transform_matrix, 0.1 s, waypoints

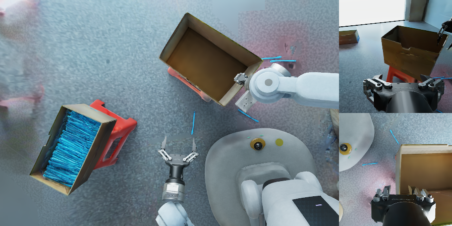R 449 66 513, 4 3 -100, 77 64 5, 51. L 300 339 557, 78 -21 -58, -25 -97 1, 104. Camera 478 250 1515, -9 11 -99, -19 -98 -10
right matrix: -0.641 0.766 0.038 0.449 0.767 0.640 0.034 0.066 0.002 0.051 -0.999 0.513; gripper: 0.051
left matrix: 0.567 -0.251 0.784 0.300 -0.141 -0.968 -0.208 0.339 0.811 0.007 -0.584 0.557; gripper: 0.104

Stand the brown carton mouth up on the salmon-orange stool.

right matrix: -0.641 0.767 0.034 0.448 0.767 0.640 0.031 0.066 0.002 0.046 -0.999 0.499; gripper: 0.050
